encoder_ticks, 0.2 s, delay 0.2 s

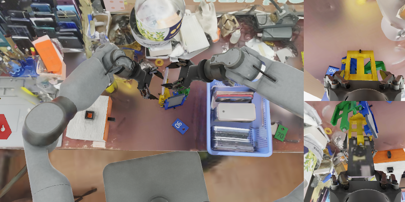R joints 35 26 -82 104 -111 28 24, 500 -95 251, 28 62 -73, -91 41 0, 67. L joints -15 -79 83 -46 135 12 -61, 507 -84 81, -27 -57 -78, 90 -44 0, 89. Camera 177 11 1228, 24 -4 -97, -18 -98 0
2444,2343,1117,3236,784,2367,2325,67,1883,1147,2998,1530,3578,2187,1349,89

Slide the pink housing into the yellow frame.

2444,2343,1117,3236,784,2367,2325,57,1904,1138,2971,1541,3610,2181,1348,89
